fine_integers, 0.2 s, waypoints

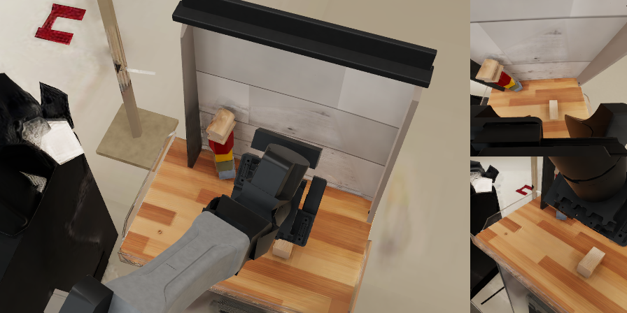R 278 -57 125, 69 -4 -72, -6 -100 -1, 74. Camera -167 -149 1018, 50 18 -85, 33 -95 0
27752,-5742,12470,28957,-919,11723,7400

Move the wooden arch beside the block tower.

27258,-6073,9889,29137,-564,11724,7400
